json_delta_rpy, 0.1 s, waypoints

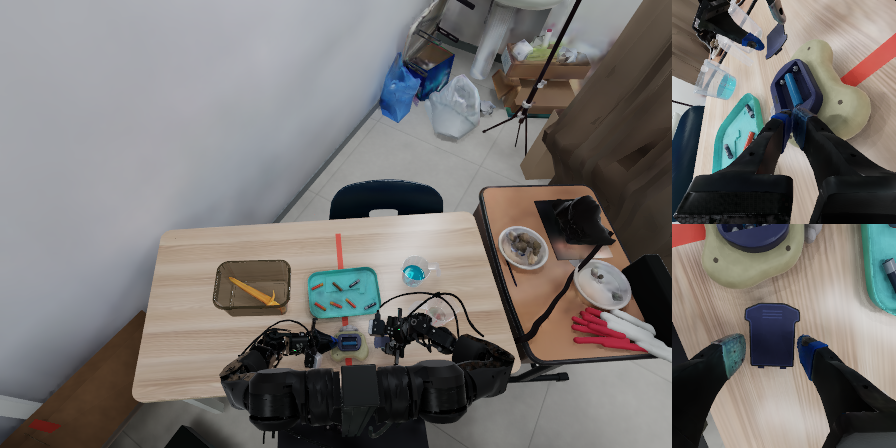R 204 -118 53, 7 37 -93, 98 -20 0, 42. L 205 31 54, 8 -94 -34, -64 21 -74, 0. Camera -109 45 1244, 53 -2 -85, -4 -100 0

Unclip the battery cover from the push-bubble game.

{"right": {"position": {"x": -2.2, "y": 1.0, "z": -25.6}, "rotation": {"roll": -0.3, "pitch": 0.5, "yaw": 0.8}, "grip": 0.32}, "left": {"position": {"x": -5.5, "y": 5.8, "z": -9.9}, "rotation": {"roll": 2.7, "pitch": 1.1, "yaw": 0.0}}}
